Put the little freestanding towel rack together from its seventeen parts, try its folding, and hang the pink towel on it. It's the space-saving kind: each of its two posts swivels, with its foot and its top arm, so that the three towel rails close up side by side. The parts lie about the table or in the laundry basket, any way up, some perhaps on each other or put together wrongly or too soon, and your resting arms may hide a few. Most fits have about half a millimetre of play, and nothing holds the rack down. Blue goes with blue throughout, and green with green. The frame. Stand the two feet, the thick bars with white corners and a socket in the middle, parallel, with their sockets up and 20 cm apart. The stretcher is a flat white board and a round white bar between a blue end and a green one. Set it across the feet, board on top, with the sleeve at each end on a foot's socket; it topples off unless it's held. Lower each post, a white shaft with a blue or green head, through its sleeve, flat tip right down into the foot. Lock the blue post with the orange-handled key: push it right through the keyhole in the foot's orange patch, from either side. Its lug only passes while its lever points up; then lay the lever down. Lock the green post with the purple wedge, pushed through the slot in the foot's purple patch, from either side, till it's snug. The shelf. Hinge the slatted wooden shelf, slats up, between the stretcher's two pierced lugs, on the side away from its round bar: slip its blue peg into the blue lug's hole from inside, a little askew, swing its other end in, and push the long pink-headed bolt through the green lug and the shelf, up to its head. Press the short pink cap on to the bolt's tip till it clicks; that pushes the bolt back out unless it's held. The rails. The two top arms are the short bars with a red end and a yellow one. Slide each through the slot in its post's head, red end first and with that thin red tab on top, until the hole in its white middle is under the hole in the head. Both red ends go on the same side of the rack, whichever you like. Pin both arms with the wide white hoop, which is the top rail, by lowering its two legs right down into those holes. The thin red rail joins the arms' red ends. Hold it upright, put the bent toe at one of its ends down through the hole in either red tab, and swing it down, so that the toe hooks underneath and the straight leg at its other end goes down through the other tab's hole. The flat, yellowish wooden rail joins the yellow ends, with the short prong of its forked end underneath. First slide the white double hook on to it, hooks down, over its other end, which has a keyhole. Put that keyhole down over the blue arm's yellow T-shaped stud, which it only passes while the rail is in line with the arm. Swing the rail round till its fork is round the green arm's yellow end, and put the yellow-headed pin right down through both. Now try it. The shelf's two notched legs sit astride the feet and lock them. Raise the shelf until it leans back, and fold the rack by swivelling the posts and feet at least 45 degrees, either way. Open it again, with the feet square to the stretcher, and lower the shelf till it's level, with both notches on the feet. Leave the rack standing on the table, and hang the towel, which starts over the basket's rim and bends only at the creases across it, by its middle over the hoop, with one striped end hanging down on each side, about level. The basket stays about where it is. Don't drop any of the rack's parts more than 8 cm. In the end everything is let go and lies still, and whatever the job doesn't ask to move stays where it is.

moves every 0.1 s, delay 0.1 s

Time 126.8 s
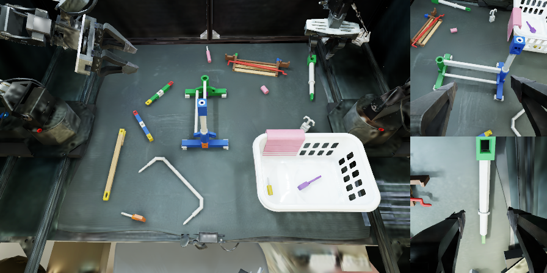C560 R592649408500600502598500482044 L460597354588547513519492402059

L499501503503502495500
L500501503503502496500
L500501504503502496500
L500501504503502496500
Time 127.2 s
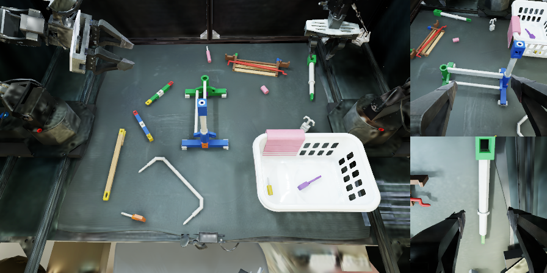C560 R592650408501600501598500482044 L458595355591539513516495401059

L501502503502501497500
L503505501
L504506499
L504506499
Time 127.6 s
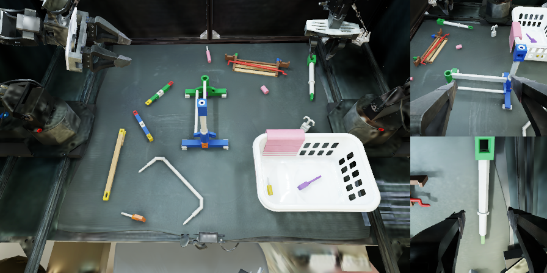C560 R592650408501600501598500482044 L457594357593535513515497401059

L504506498
L505507498
L504507498
L503505499
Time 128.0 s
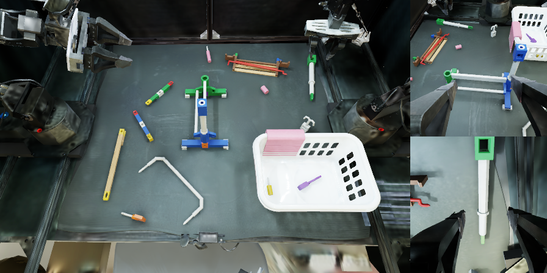C560 R592650408501600501598499482044 L458594356593535513515497401059

L501503500
hold
hold
hold
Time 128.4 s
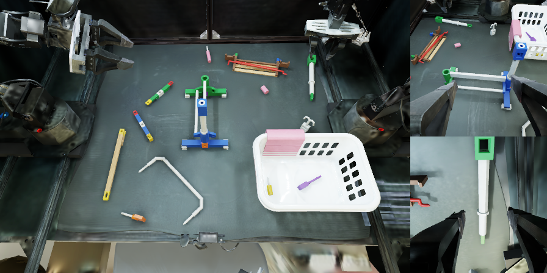C560 R592650408501600501598499482044 L458595356592536513515496401059

hold
R500515500500501500493
R500526501501501500493
R500529501501501500495
R500526501
R500522500
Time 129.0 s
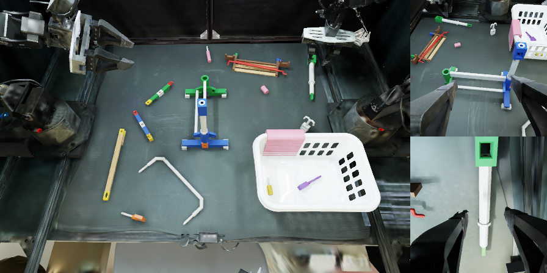C560 R592658408501600502598500482038 L458596356592536513515496401059

R500518500
R501515500
R501512500
R501507499
